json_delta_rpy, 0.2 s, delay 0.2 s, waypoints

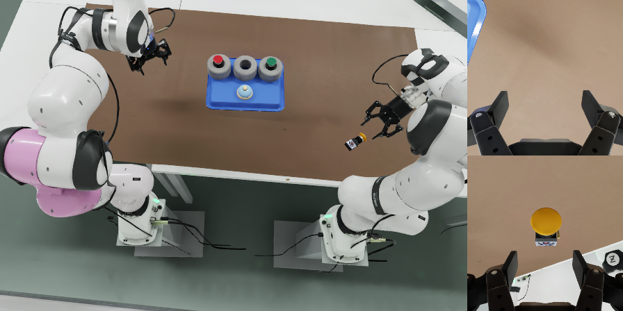R 322 -462 73, -40 54 -74, -81 -59 0, 64. L 434 357 212, 0 0 -100, -56 83 0, 84. Camera -214 19 1117, 35 2 -94, 9 -100 1

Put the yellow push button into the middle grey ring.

{"right": {"position": {"x": -0.7, "y": 0.3, "z": -37.3}, "rotation": {"roll": 0.1, "pitch": -0.1, "yaw": -0.2}}, "left": {"position": {"x": -0.3, "y": -0.3, "z": 0.0}, "rotation": {"roll": 0.1, "pitch": 0.4, "yaw": 0.1}, "grip": 0.97}}
